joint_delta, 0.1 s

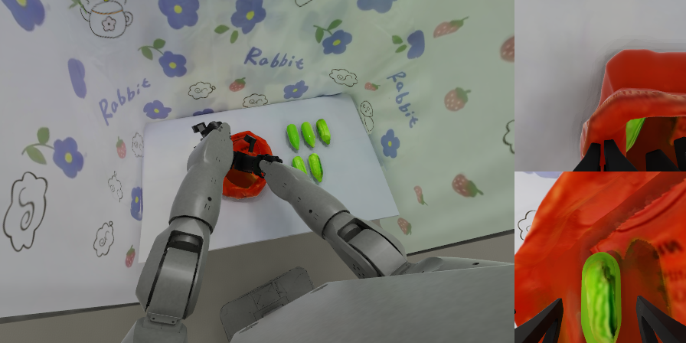R joints -11 -3 10 52 -52 -24 15, 643 -69 67, 68 54 -49, -9 -60 -79, 60. L joints 33 -4 -39 -43 67 40 -59, 662 -2 112, 25 21 -94, 16 -97 -17, 2. Torso joints -66. Base. Head -26 65. Camera 180 27 954, 38 -18 -91, -43 -90 0

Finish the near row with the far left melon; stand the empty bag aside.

R492502501484500502504501 L499499500498501500499498 B500500500 E500500
